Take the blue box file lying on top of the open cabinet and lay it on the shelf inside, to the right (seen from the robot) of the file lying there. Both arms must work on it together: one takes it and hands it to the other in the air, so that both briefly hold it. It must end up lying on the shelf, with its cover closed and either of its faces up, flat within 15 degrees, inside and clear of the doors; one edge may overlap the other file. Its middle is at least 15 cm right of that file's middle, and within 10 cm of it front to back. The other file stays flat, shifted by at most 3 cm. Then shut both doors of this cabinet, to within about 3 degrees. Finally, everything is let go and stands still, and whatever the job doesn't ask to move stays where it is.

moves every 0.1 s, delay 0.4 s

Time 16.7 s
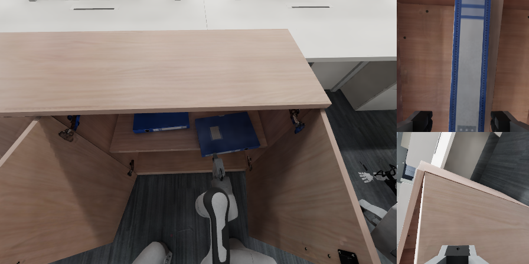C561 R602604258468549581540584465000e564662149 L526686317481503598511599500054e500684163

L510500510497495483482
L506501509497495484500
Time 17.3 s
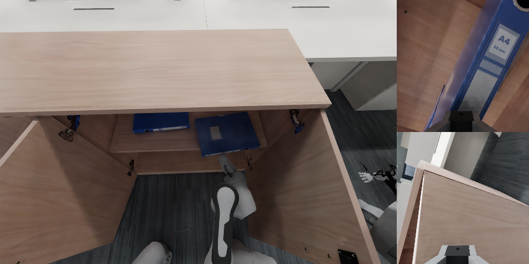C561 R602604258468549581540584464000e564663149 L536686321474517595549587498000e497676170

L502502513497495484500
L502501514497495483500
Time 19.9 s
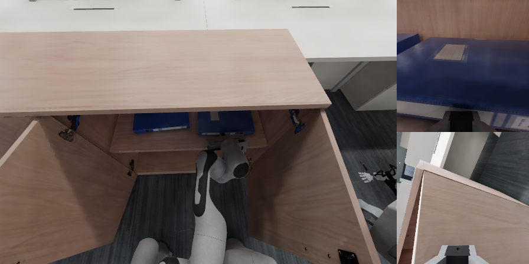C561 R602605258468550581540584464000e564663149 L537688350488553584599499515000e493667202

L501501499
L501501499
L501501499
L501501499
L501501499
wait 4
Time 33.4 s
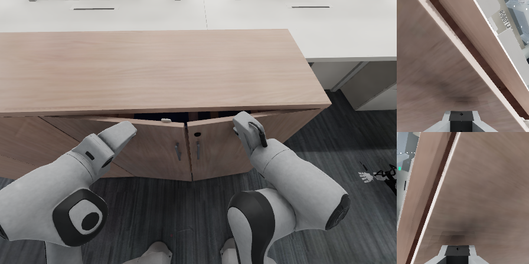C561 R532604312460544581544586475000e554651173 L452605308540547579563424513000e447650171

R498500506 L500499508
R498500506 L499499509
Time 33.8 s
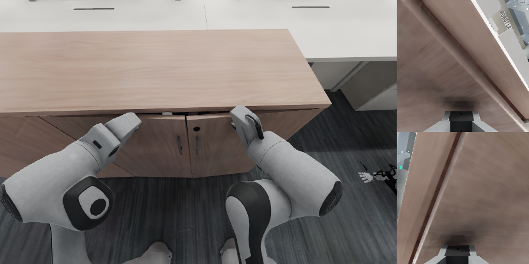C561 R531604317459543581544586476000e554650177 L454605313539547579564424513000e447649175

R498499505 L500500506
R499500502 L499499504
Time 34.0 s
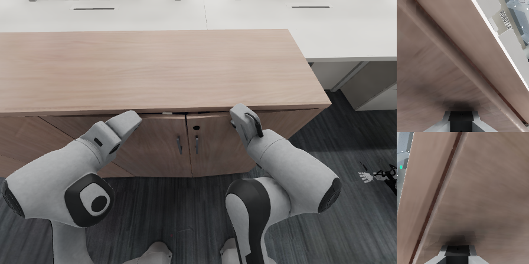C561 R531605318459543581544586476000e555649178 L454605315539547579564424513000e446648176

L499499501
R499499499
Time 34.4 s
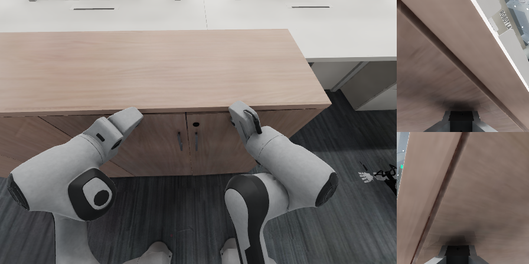C561 R531605320459543580545586477000e555649179 L454605317539547579564424513000e446648178

hold
hold
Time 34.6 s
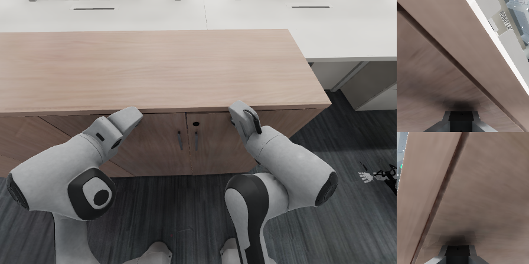C561 R530604320459542581545587477000e555649179 L454605317539547579564424513000e446648178

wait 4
R504494490 L497493491
R508487481 L493486481
R511482472500500500540 L490481472500500500540
R511481472499500500540 L490482470500500500540
R509485479499500500540 L493486477499500500540
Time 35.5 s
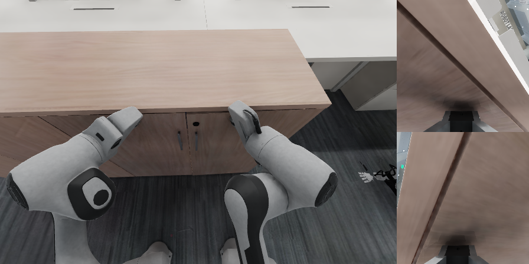C561 R531604319459542581544587478000e555649178 L453604316539547579564424513000e446648177

R508487483499499500540 L494488482499500500540
R504494492500500500531 L497494491500500500532
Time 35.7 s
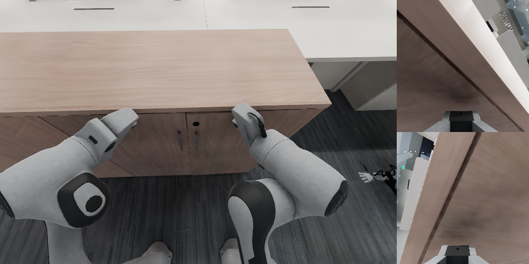C561 R533599313459542581544587478009e555650176 L451600310539547580564424513009e446649175

R501499498500500500517 L498499497500500500517
R500502501 L500502500
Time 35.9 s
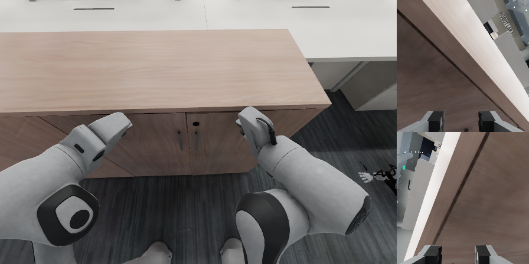C561 R535596308459542581544587477047e555650174 L450596305538547579564424514046e446649174

hold
hold
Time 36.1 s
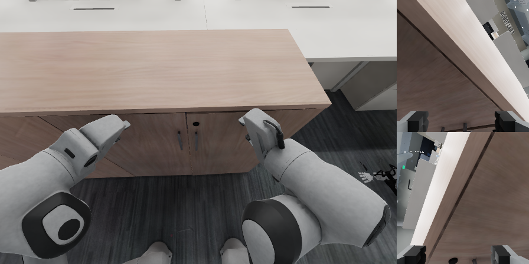C561 R536594306458542581544587478077e555651173 L449594303538547579564424514076e446649173

hold
hold
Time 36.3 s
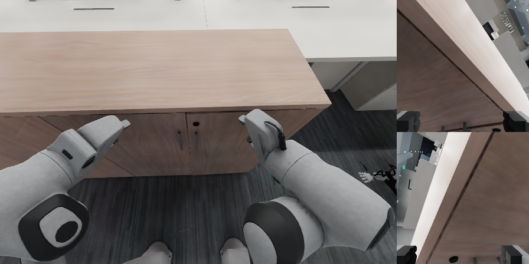C561 R536595306459542581544587477078e555651173 L449595303538547579564424514077e446649173

hold
hold
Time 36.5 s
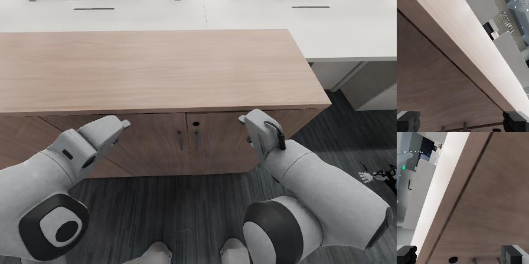C561 R536595306459542581544587477078e555651173 L449595303538547579564424514077e446649173

hold
hold
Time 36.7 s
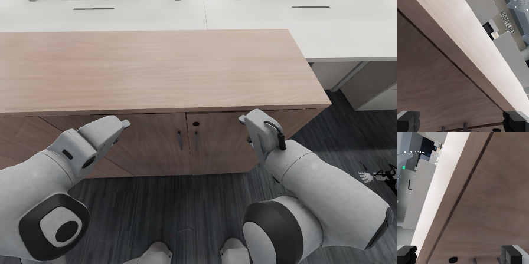C561 R536595306459542581544587477078e555651173 L449595303538547579564425514077e446649173

hold
hold
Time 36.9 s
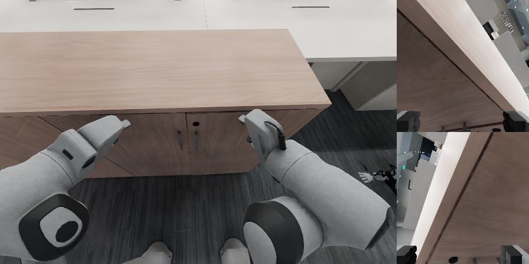C561 R536594306459542581544587478078e555651173 L449595303538547579564425514077e446649173

hold
hold
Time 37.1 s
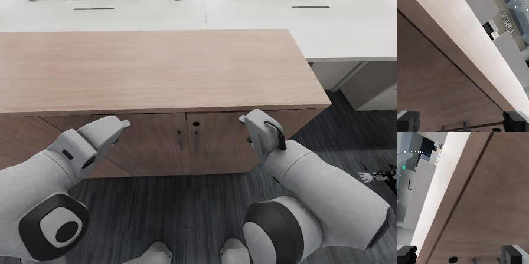C561 R536594306459542581544587477078e555651173 L449595303538547579564425514077e446649173

hold
hold
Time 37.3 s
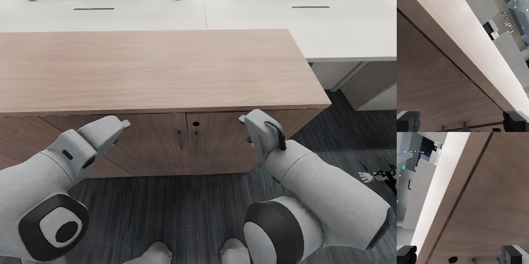C561 R536595306459542581544587477078e555651173 L449595303538547579564424514077e446649173

done
